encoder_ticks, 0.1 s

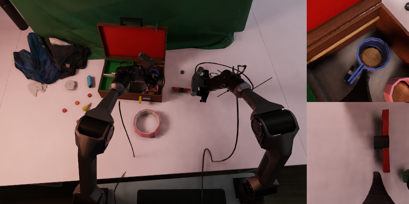R joints 9 115 -76 38 36 -102, 445 -151 59, 34 40 -85, 94 -19 29, 39. L joints -18 127 -102 -22 39 38, 507 52 87, 41 -40 -82, -70 -72 0, 65. Camera -2 56 903, 42 -1 -91, -7 -100 -2
2153,3359,1186,2477,2461,882,39,1845,3490,885,1802,2489,2478,65

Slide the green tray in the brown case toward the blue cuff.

2153,3359,1186,2477,2461,882,39,1875,3448,911,1856,2504,2388,66
